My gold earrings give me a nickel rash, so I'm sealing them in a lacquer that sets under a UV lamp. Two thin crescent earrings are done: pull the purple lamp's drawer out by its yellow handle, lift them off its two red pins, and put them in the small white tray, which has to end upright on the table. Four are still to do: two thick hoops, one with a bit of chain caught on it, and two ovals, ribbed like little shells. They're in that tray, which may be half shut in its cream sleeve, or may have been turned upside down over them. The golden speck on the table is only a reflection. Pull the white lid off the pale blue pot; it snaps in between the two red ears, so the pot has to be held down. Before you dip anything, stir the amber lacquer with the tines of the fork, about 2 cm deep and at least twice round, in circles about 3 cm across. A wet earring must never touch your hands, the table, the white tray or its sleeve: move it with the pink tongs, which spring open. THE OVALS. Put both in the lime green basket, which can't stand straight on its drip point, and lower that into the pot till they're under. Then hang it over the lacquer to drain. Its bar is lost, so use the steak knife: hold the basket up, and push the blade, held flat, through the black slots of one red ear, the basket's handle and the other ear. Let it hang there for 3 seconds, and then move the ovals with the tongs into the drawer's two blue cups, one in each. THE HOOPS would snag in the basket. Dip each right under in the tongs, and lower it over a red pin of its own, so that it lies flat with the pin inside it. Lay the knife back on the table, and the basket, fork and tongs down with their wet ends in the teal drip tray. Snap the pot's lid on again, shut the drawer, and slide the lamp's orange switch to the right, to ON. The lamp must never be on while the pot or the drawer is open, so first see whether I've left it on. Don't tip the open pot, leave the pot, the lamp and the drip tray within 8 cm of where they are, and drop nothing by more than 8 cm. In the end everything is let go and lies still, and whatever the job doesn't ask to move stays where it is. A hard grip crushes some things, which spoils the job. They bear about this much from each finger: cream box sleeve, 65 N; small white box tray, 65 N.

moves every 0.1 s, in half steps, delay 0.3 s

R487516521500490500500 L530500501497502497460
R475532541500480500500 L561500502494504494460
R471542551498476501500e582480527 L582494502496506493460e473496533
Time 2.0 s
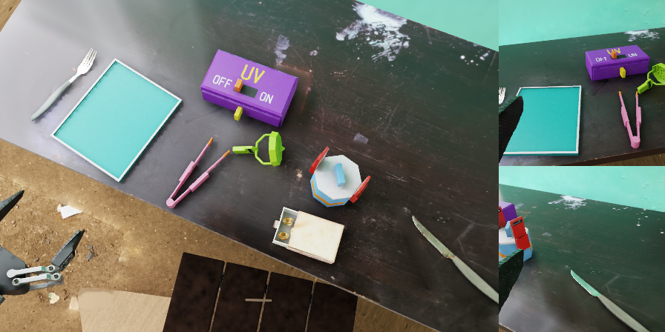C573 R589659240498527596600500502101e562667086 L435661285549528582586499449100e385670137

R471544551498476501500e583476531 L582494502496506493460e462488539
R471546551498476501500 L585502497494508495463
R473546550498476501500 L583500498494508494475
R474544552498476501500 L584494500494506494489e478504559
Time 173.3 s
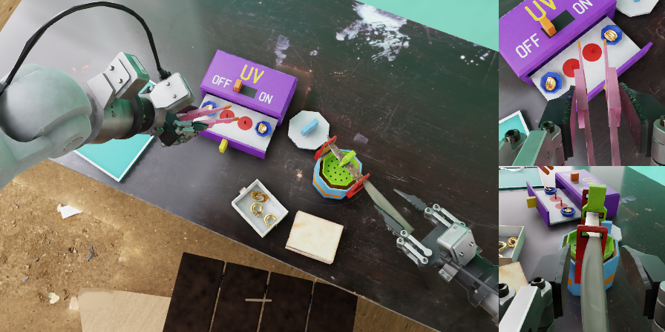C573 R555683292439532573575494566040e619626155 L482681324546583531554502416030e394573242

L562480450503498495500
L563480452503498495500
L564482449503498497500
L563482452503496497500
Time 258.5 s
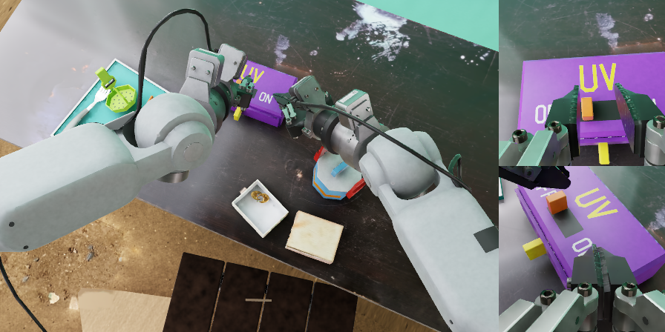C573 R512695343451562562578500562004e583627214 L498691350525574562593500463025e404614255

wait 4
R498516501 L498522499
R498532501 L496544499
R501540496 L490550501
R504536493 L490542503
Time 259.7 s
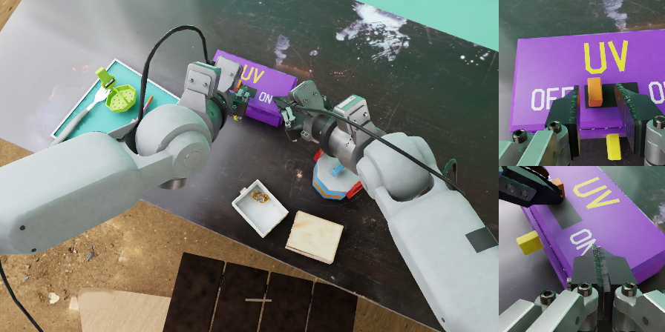C573 R512700343451561562579500562004e581630214 L496700350524575562593500464025e404617255

R505514494 L510496499
R505514494 L516496497
R505514494 L519498494
R505514494 L517498495
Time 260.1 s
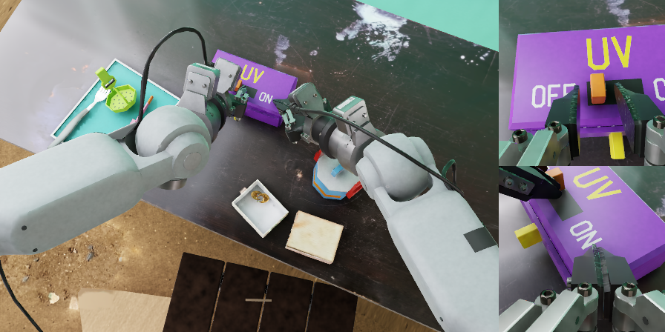C573 R513702343451562561579500562004e581630215 L496701350524575562593500464025e404618255

R505514494 L515498495
R505512494 L517498495
R505512494 L522498491
R503512495 L522498491
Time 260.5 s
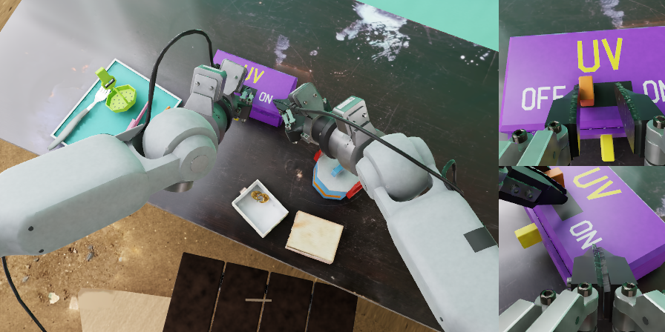C573 R513702343451562561579500562004e581630215 L497701350524574562593501464025e406618255

R503512495 L520498492
R505512494 L517498493
R505512494 L517498493
R503512495 L517498493
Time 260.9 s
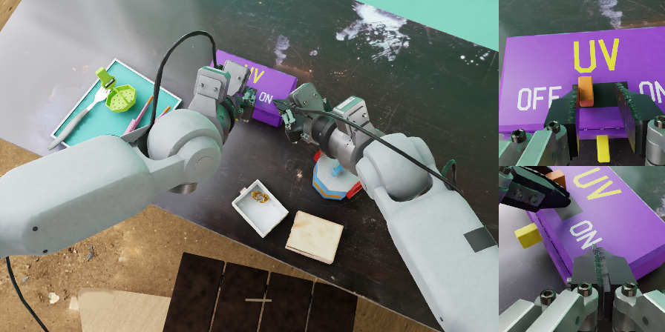C573 R513702343451562561579500562004e581630215 L498701349523574563593501465026e407618255

R503512495 L513498494
R505512494 L508498498
R505512494 L506498498
R503512495 L504498499
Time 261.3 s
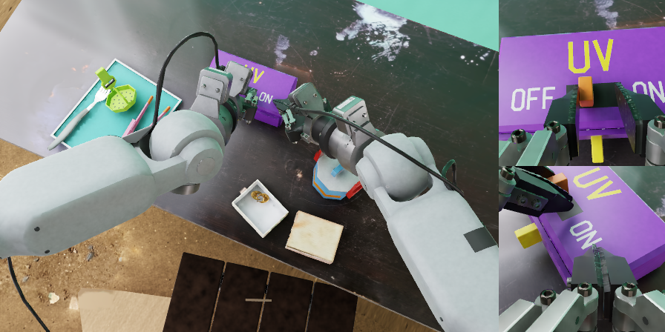C573 R513702343451562561579500562004e581630215 L499701349523574563593501464026e407618256

R503512495
R505512494
R505512494
R503512495
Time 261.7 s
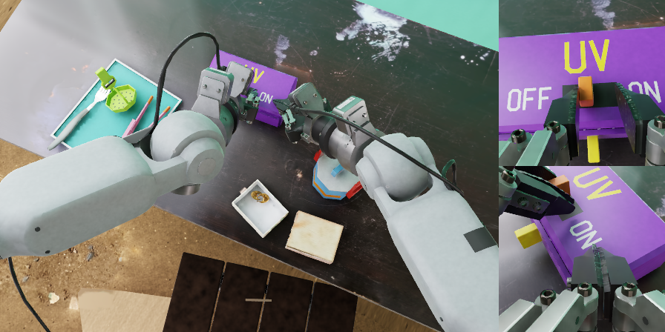C573 R513702343451562561579500562004e581630215 L500700349524574562593500464026e407618256

R503512495
R505512494 L508498498
R505512494 L515498495
R503512495 L517498495
R503512495 L513498496
R505512494 L508498498
R505512494 L510498497
R503512495 L511498497
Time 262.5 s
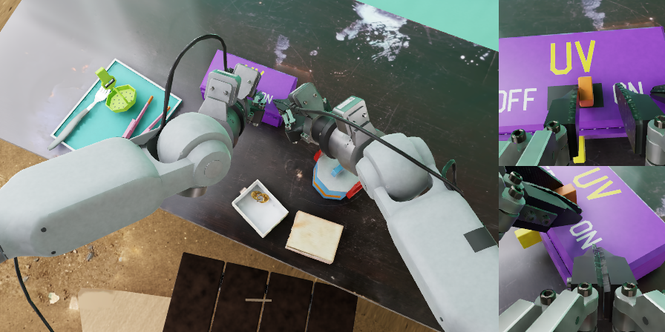C573 R513702343451562561579500562004e581630215 L503700347525575562593500463026e409618256

R503512495 L511498497
R503512495 L510498497
R503512495 L508500498
R503512495 L508500498
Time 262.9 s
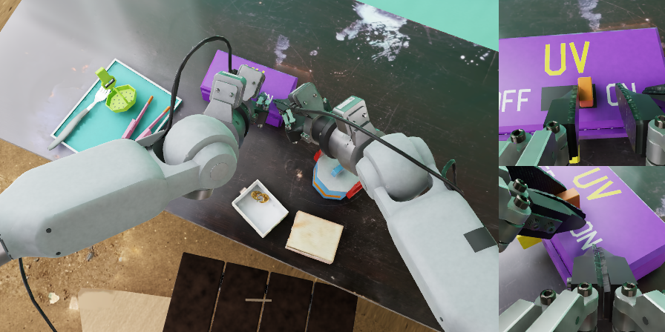C573 R513702343451562561579500562004e581630215 L504700347524575562593500464026e410618256

R503512495 L508500498
R503512495 L508500498
R503512495 L508500498
R503512495 L508500498
R503512495 L508500498
R503512495 L508500498
R503512495 L508500498
R503512495 L508500498
R503512495 L508500498
R503512495 L508500498
R503502497 L497488503
R501492498 L485476507
R515466487 L471450501
R527440477 L456430494
R539412471 L438424488
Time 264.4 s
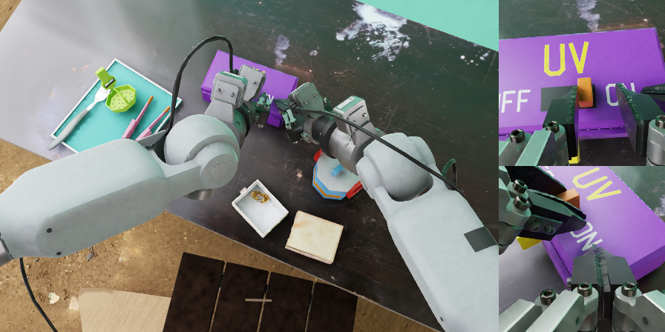C573 R513702343452562561579500562004e581630215 L505700347524575562593500464026e410618256

R536400462 L430426482
R534400452502498501540 L424430477502498501534
R534404448502498501540 L424430477502498501534
R534404446503498503540 L422432476501496502525
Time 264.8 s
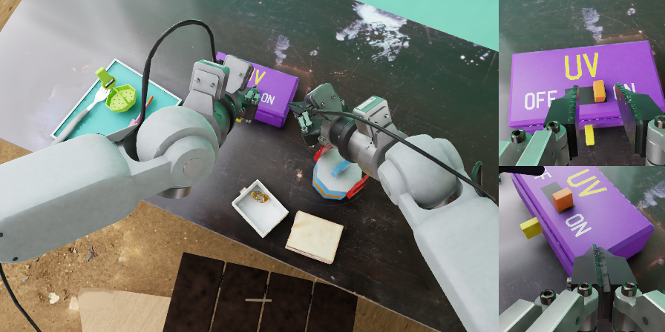C573 R520693337453565560579500561004e590624209 L499686343526575561593499462026e400612253

R536406445503498503528 L422430478502496501508
R517438468502500501517 L447456491
R497468490504498501508 L471486502
R487488498 L485504505
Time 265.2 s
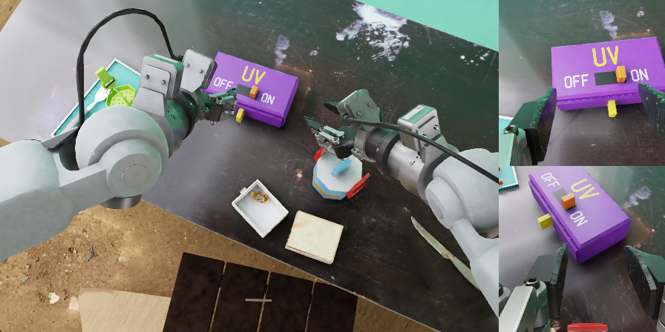C573 R528679328453565560579500561044e601617200 L488674338526575561593499462058e388607248

R494490502 L483506505
R494490502 L485504505
R494490502 L489502505
R496490501 L495502504
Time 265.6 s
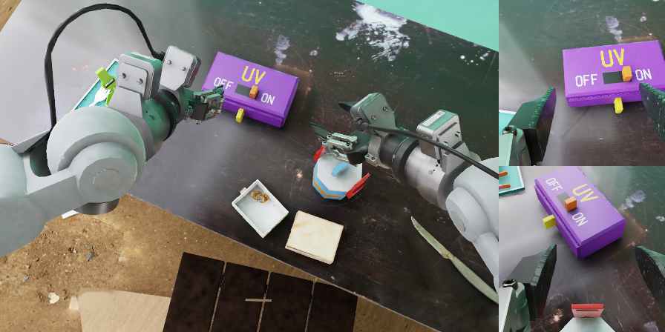C573 R531672323453564560579500562060e605614195 L483668336526574562593499462059e383605244

R496492501 L496502501
R498494501
R498496501
hold
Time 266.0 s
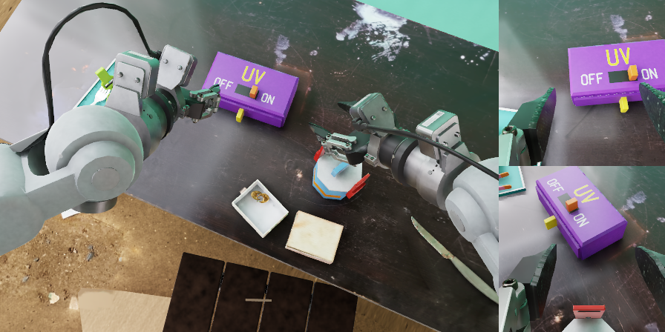C573 R531672323453564560579500562060e605614195 L482669336525574563593500463059e383605244

hold
hold
hold
hold
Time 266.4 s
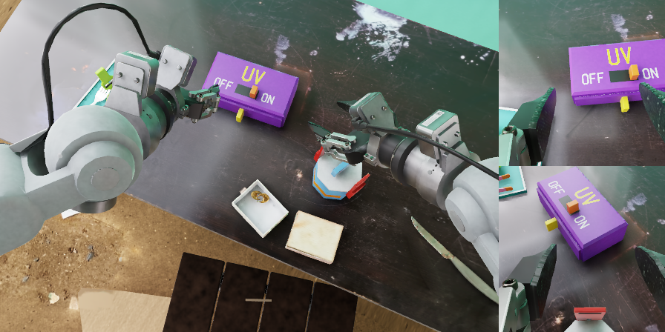C573 R530671323452564561578500562060e605614195 L481669336525574563593500464059e383605244

hold
hold
hold
hold
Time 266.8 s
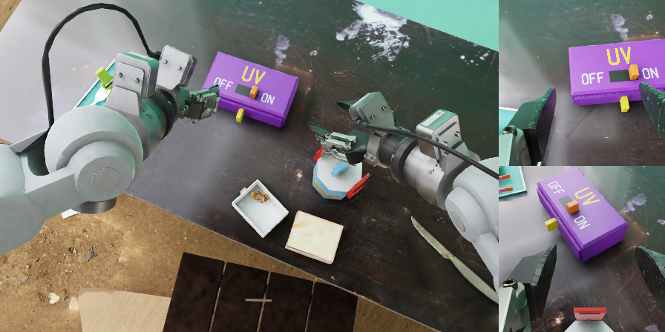C573 R530671323452564561578500562060e605614195 L481669336525574563593500464059e383605244

hold
hold
hold
hold
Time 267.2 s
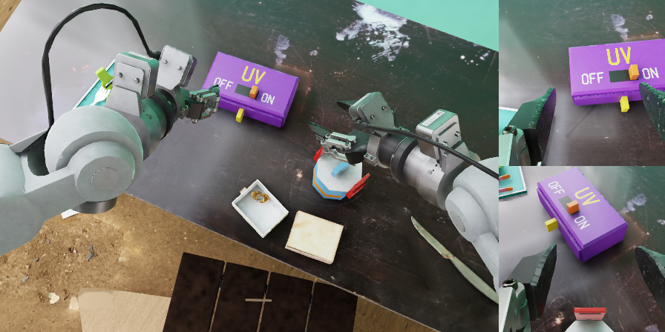C573 R530671323452564561578500562060e605614195 L481669336525574563593500464059e383605244

hold
hold
hold
hold
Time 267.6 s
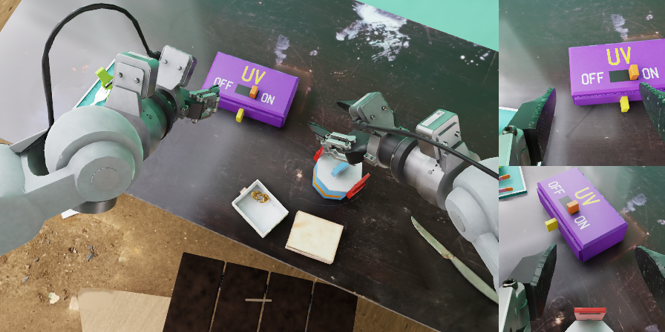C573 R530671323452564561578500562060e605614195 L481669336525574563593500464059e383605244

done
